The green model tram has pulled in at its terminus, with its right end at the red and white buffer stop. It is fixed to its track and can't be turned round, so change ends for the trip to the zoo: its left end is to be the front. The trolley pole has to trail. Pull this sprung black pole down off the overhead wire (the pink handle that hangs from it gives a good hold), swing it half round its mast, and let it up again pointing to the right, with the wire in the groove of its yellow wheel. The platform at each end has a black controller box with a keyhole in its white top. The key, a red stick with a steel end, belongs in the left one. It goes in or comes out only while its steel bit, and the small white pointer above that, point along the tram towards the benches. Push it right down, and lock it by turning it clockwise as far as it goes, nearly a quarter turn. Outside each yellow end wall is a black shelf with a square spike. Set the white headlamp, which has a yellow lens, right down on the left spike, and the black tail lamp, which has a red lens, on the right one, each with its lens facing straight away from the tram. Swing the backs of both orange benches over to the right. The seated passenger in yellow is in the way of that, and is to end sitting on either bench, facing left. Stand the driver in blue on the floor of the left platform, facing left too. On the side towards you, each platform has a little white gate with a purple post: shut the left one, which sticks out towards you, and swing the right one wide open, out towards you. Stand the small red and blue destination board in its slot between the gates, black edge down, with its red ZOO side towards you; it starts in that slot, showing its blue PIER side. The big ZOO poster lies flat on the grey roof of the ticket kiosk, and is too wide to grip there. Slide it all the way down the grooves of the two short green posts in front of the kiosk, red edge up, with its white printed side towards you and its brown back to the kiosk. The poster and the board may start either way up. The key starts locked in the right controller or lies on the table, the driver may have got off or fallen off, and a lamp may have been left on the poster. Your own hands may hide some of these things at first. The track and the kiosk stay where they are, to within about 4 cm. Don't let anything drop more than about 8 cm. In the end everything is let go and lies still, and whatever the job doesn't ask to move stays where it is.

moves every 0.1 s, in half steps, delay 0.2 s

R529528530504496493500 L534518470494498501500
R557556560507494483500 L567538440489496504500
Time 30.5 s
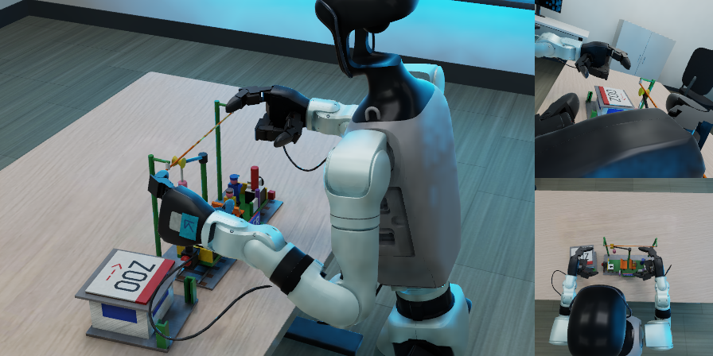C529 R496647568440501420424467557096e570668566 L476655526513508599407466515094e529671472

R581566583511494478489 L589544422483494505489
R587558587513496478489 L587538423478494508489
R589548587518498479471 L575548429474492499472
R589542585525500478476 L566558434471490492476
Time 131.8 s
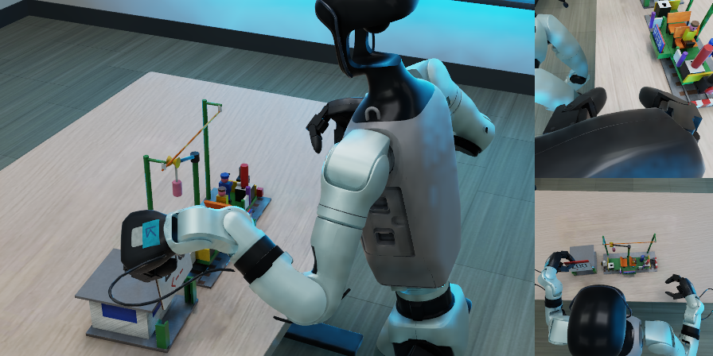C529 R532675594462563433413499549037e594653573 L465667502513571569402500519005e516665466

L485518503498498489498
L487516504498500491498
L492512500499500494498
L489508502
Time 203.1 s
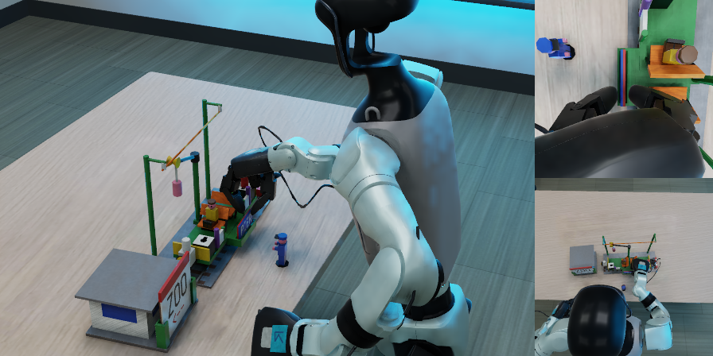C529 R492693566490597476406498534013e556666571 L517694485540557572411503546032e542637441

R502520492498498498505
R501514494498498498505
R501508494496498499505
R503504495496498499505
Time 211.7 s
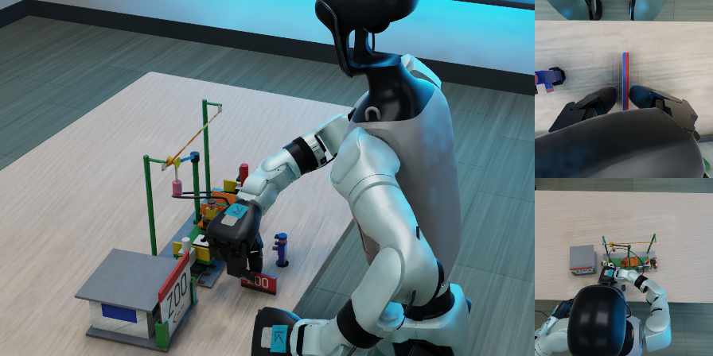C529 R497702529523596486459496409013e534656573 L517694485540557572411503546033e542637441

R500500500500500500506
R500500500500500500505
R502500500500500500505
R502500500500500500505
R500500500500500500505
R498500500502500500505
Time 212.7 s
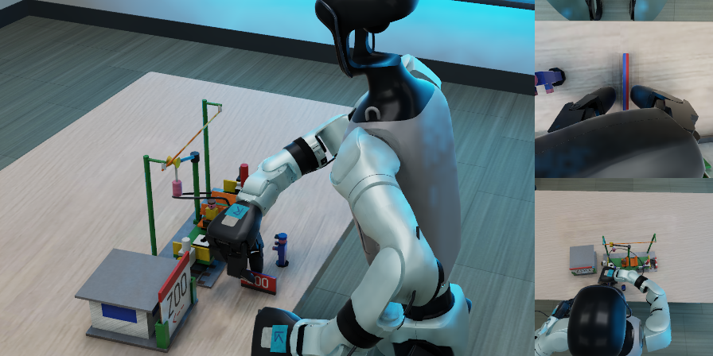C529 R497702529523596486459497409017e534656573 L517694485540557572411503546033e542637441

R500500500500500500505
R499478504496500499505
R501456506491502496505
R525440505465510491505
R552440506444518485505
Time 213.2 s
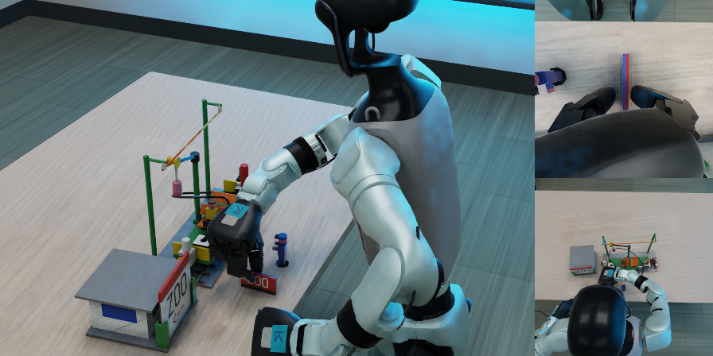C529 R497701530523596486459497409017e536656574 L517694485540557572411503546033e542637441

R558450507444520485500
R546452505453516491500
R533464509464514495500
R530474514473516495500
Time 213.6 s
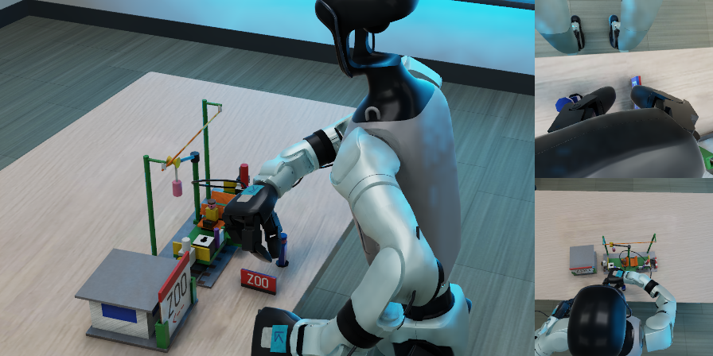C529 R504695533529589463450481416017e544657580 L517694485540557572411503546033e542637441

R526482515479516494500
R525486519481516494500
R522494521485518493500
R522496523487518493500
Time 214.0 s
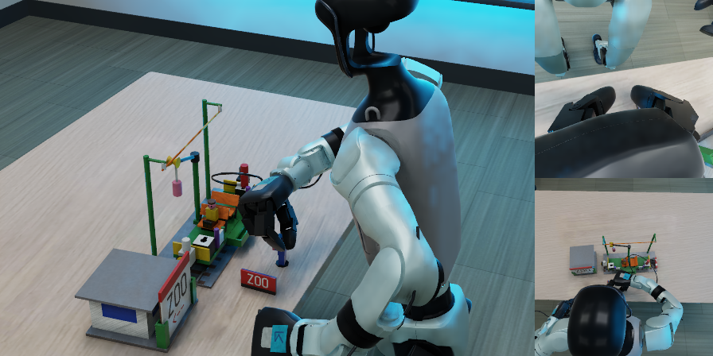C529 R511691535528579446440470426017e553658584 L517694485540557572411503546033e542637441

R520498522489518494500
R519502526491518492500
R523504529494520491500
R527506530494522491500
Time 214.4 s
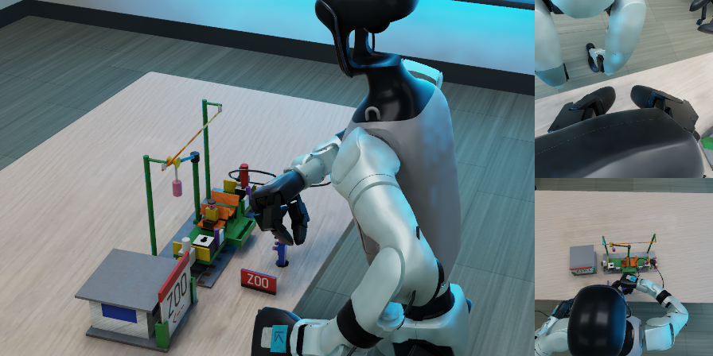C529 R515691539525575438431469434017e560657586 L517694485540557572411503546033e542637441

R537508540494526489500
R546510546494530487500
R569510561497538483500
R586508568498544481500
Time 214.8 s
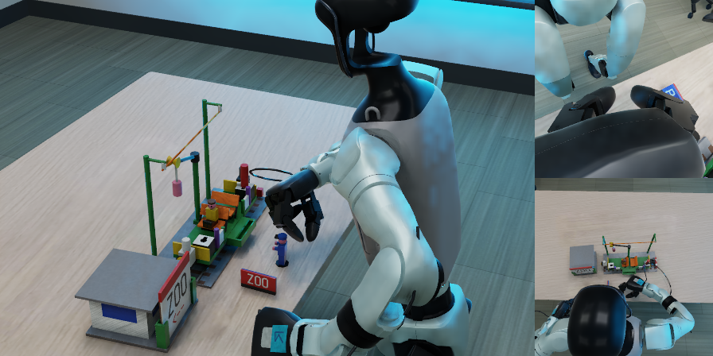C529 R519693544522572434423472443017e567655587 L517694485540557572411503546033e542637441

R600504573504544480500
R600498571508542481500
R602492569514536478500
R602490569519532475500
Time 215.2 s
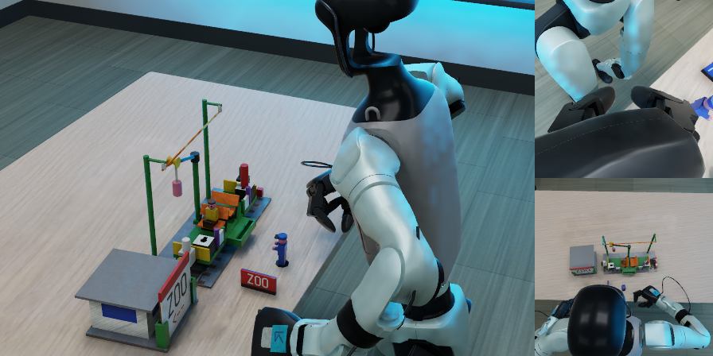C529 R538695557514571431407485466017e582644590 L517694485540557572411503546033e542637441

R562492545515520485500
R522496521507510495500
R504500503
R508502502
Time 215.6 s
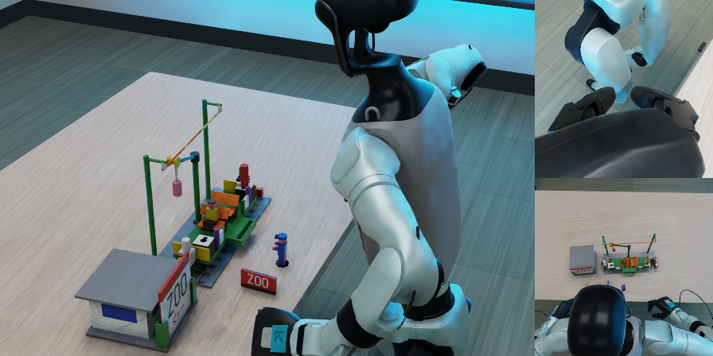C529 R553694567513575436402500480017e589631591 L517694485540557572411503546033e542637441

R510502502
R510502500
R508502502
R506502501
R506502501
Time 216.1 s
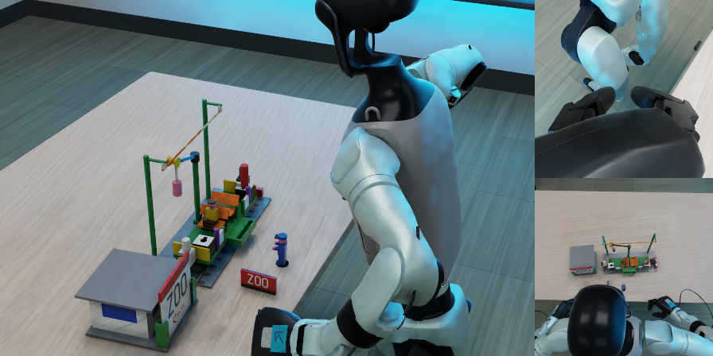C529 R552694567511576436402498481017e589630591 L517694485540557572411503546033e542637441

R504502499
hold
hold
hold
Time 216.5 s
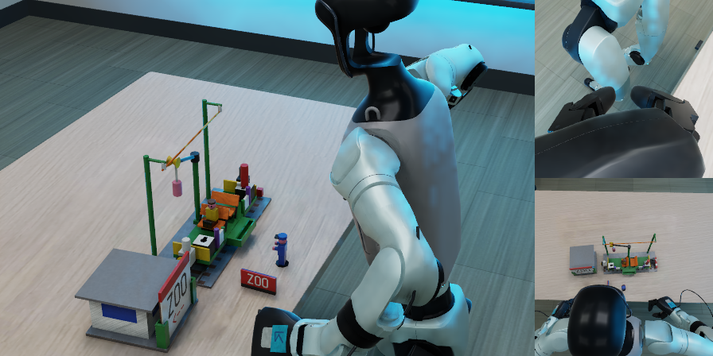C529 R552694568511576436402499481017e589630591 L517694485540557572411503546033e542637442

hold
L499500504e500502500
L498500510504502503500e498506502
L496502518505506507500e495514503
L496502530508512512500e491520504
L497504538509516514500e489526506
L498504549513520517500e484532509
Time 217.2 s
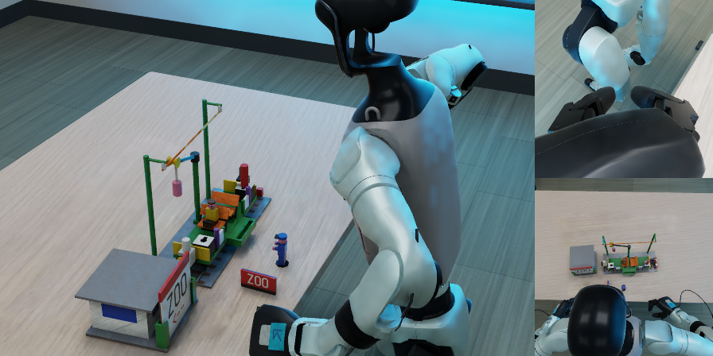C529 R552694568511576436402499481017e589630591 L516694487539557573412499548033e542639442

L499502557515522519500e480536510
L502500564518526524500e475538513
L504496572519530526500e470542517
L509494577523536529500e465544522
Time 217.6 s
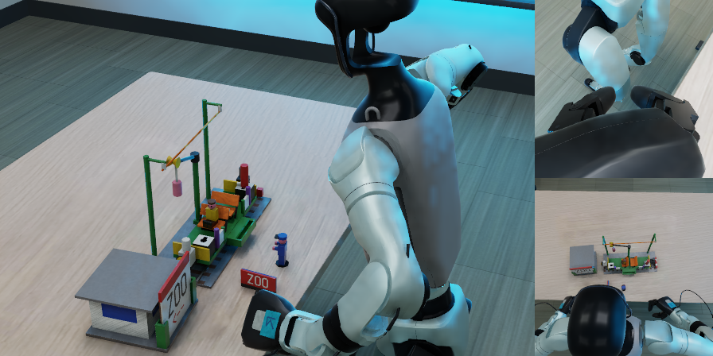C529 R552694568511576436402499481017e589630591 L515694496541555573419485557033e538645444

L514490582524540533500e458544524
L520486585526544536500e453542529
L526482585525548538500e448540535
L530478584527552540500e443536540
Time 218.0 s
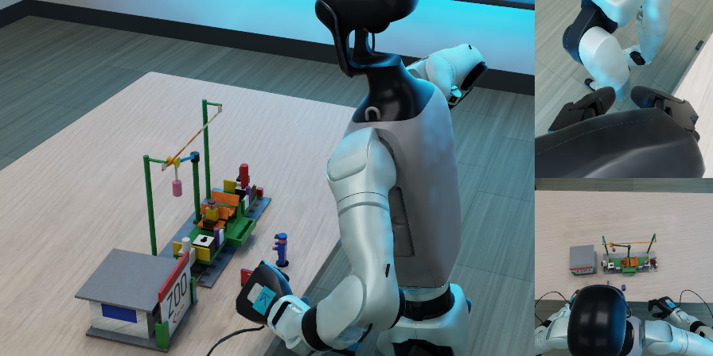C529 R552694568511576436402499481017e589630591 L515693509545554571437462568033e532652448

L535478578528556544500e438530543
L541478571527558546500e433526548
L547480562527562548500e433518552
L549484553527566550500e430510555
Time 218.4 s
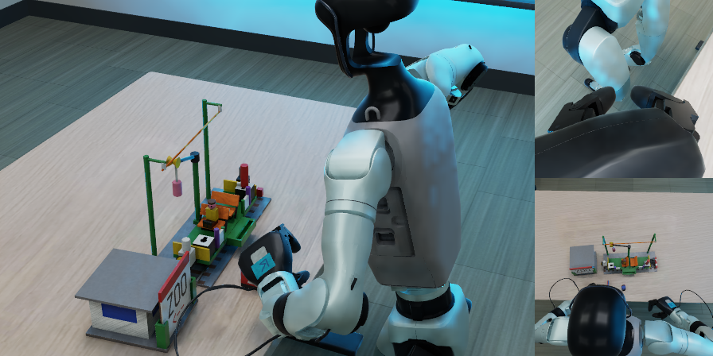C529 R552694568511576436402499481017e589630591 L518690522551555567467441574033e523658454

L549488540524568552500e429502559
L546496527522570553500e431492562
L540502516518570553500e433484562
L529510506516570554500e434476564
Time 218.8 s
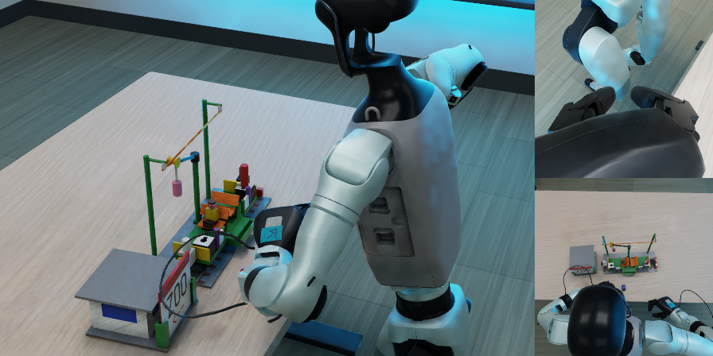C529 R552694568511576436402499481018e589630591 L524687532556563554523426563033e509660465

L517516495511570555500e438466563
L504522489509570557500e443460562
L489524484505568558500e449454561
L474526478503564558500e456450557
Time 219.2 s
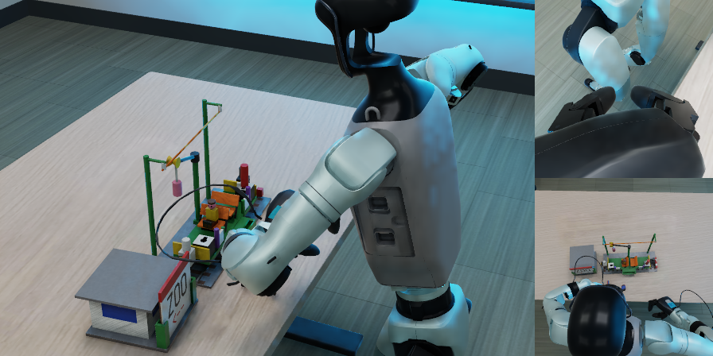C529 R552694568511576436402499481018e589630591 L527689533552577537568436536033e497655476

L458524477499560557500e461444553
L447520477495554556500e467442551
L437514479493550554500e473442546
L431508480492544551500e480444541
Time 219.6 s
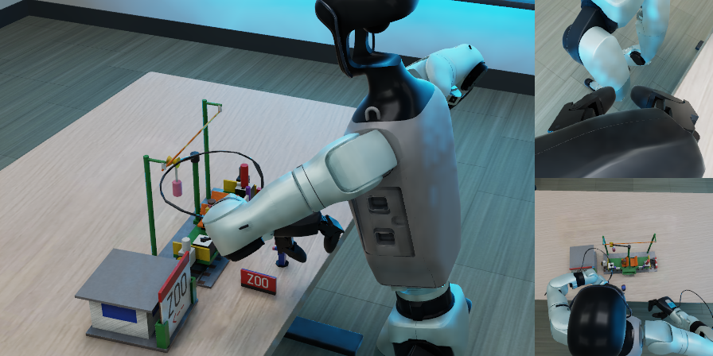C529 R552694568511576436402499481018e589630591 L522693530537590523591460507033e490648485

L426502483492540549500e484444538
L425496487491534545500e487448532
L430492492492530541500e492452529
L436488495493524535500e495458524
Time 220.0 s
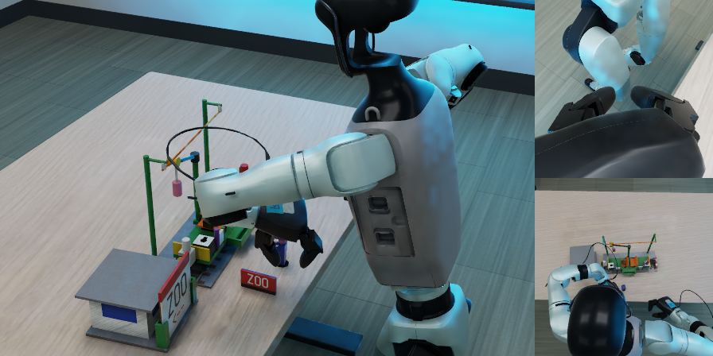C529 R552694568511576436402499481018e589630591 L511694526513599511598489481033e486639492

L443486499494518529500e496464518
L455486501497512524500e497470514
L466486506498508518500e498478510
L478488508502504511500e499484506
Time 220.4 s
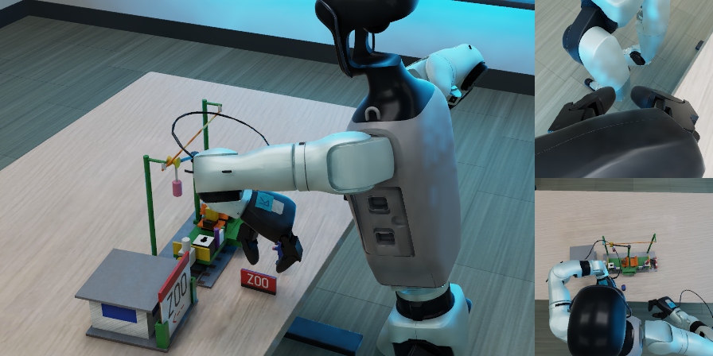C529 R552694568511576436402499481018e589630591 L501693524495600504594506466033e485632496

L484490509503502507500
L487490512505500505500
L487488512505500505500
L487488514505500505500
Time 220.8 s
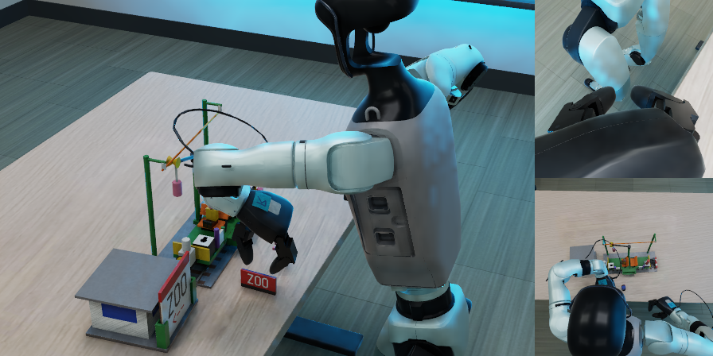C529 R552694568511576436402499481018e589630591 L498693523490599502592510462033e485631497

L485488513505500507500
L490492510
L496496507
L497498504
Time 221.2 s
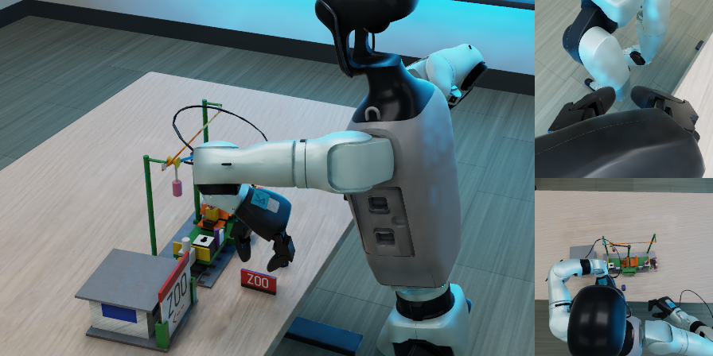C529 R552694568511576436402499481018e589630591 L497692524488599503592512462033e485630497

L499498504
hold
hold
L500500500500500500518
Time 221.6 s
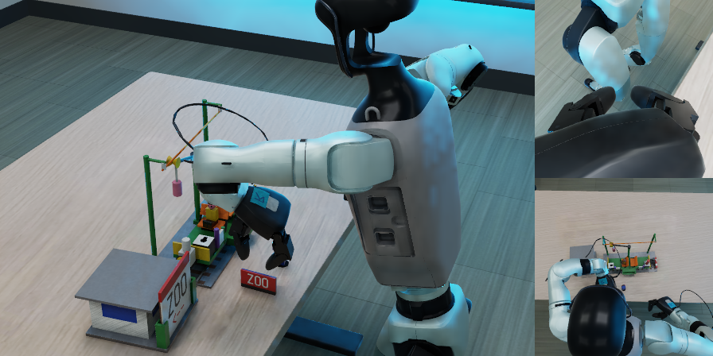C529 R552694568511576436402499481018e589630591 L497692525487599504592514463033e485630497

L500500500500500500518
L500498500500500500530
L500498500500500498525e500482510
L500498500500500498534e502478513
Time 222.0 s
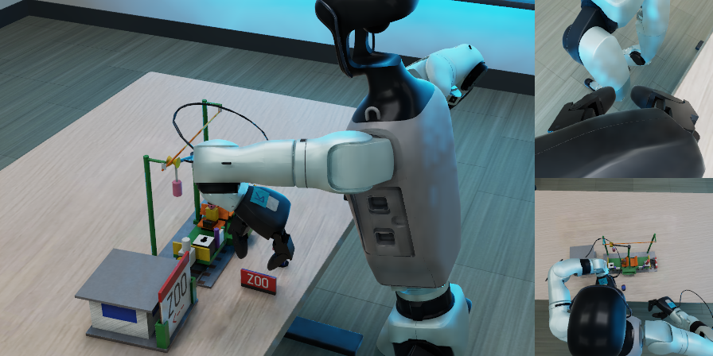C529 R552694568511576436402499481018e589630591 L497692525487599504592514462040e485630497

L503502496498500498527
L503506495498498498521
L500502498498500500514
L498500500500500500510
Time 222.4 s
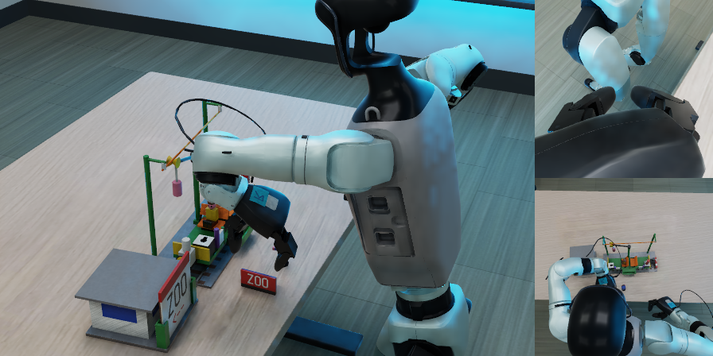C529 R552694568511576436402499481018e589630591 L497691525487599505592513462068e485627499

L498498500500500500507
L500498502500500500506
L500498500500500500505
L500500500500500500505
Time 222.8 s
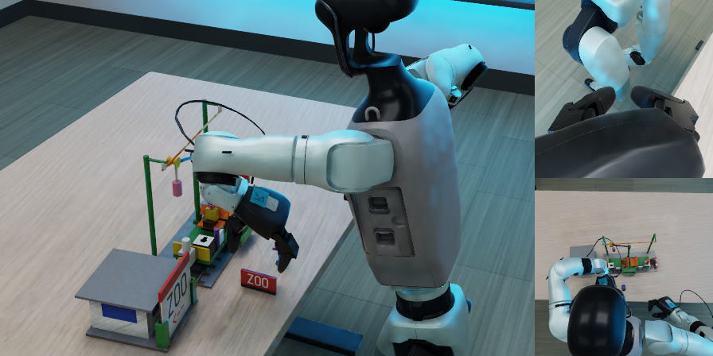C529 R552694568511576436402499481018e589630591 L497691525488599504592513462074e485627499

L500500500500500500505
hold
L500516502
L499532504500502500500
L499532504
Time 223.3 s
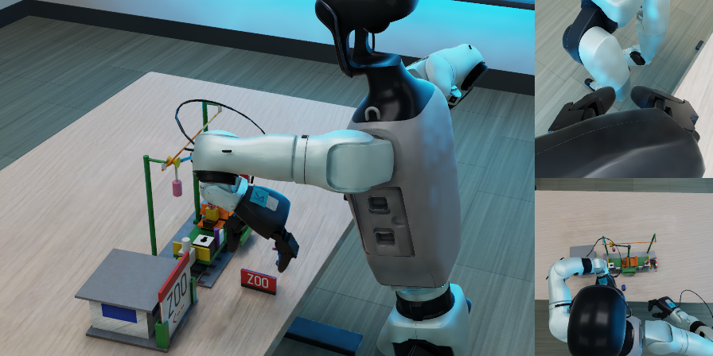C529 R552694568511576436402499481018e589630591 L497692525488599504592513462076e485627499

L494530501
L494528501502502500500e506506520
L496530501e507504524
L498522500
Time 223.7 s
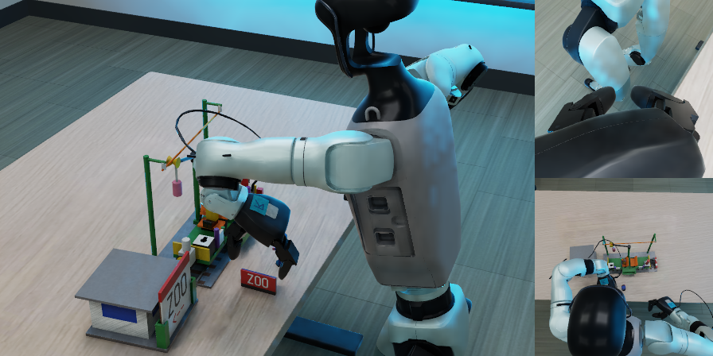C529 R552694568511576436402499481018e589630591 L497696526488599505592513462076e486630501

L496520497
L498518498
L498520498
L496520497
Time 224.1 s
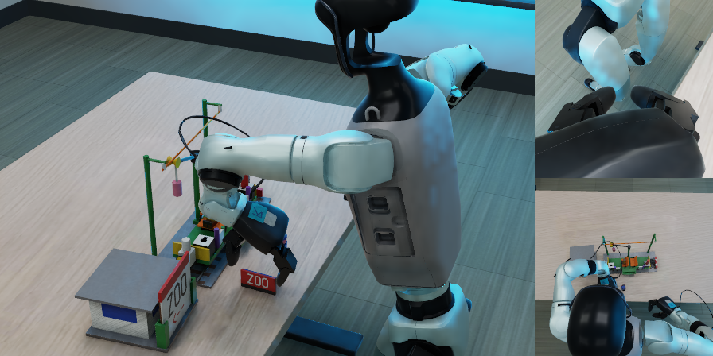C529 R552694568511576436402499481018e589630591 L496700526488599506591513461076e487631504

L496518497e507504518
L496512497e505500515
L498506498
L497504495
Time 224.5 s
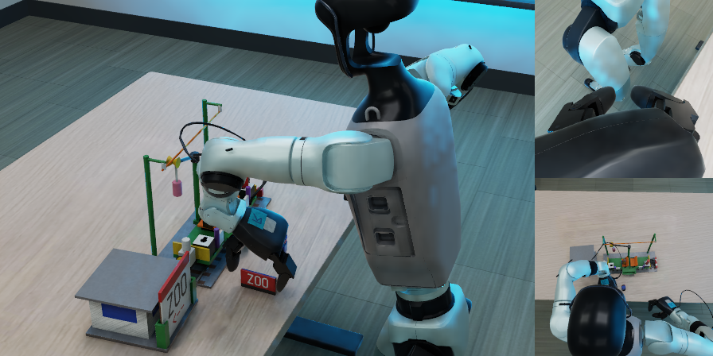C529 R552694568511576436402499481018e589630591 L496703526489599506591513461076e488633505

L498504498
hold
hold
hold
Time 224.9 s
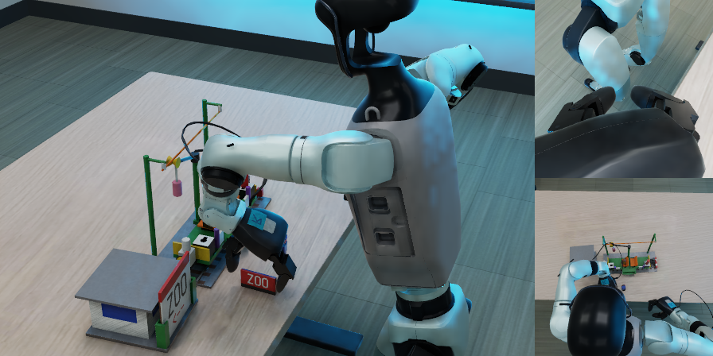C529 R552694568511576436402499481018e589630591 L496703526488599506591513461076e488632506

hold
hold
L500500498500502500460
L500500500500502500460
L500500500500500500460
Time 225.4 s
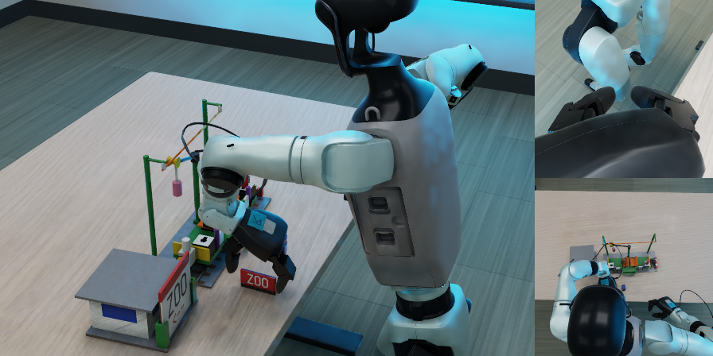C529 R552694568511576436402499481018e589630591 L496703526488599505591513461076e488633506

L500500498500500500460
L498500500500500500460
L500500500500500500460
hold
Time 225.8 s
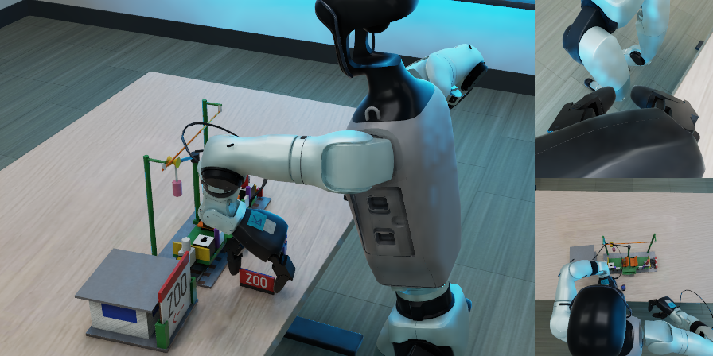C529 R552694568511576436402499481018e589630591 L496703526489599505591513461066e488632506

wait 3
L500488500
L500476500
L500466502
L503466505500496498490
L504470509503488495490
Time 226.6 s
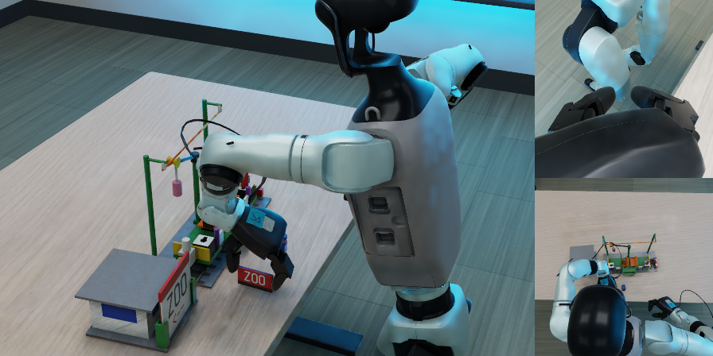C529 R552694568511576436402499481018e589630591 L495701526488599505591513461066e487631505

L506474513505480493490
L506470524508470489490
L508464532511464486490
L507454548516448481490
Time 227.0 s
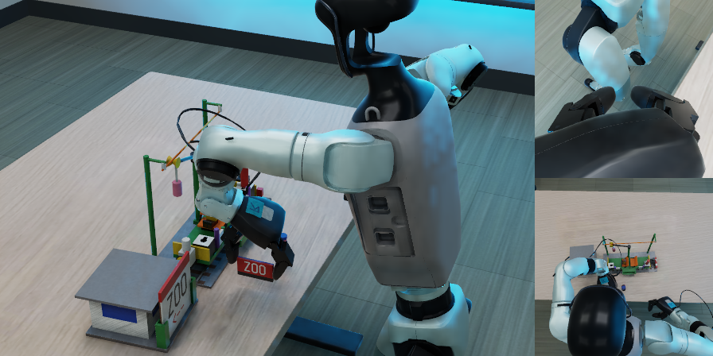C529 R552694568511576436402499481018e589630591 L495697526489599506593512466066e487628504

L509446559519438477490
L509450559516440479490
L510460553514450482490
L507474546511460486490
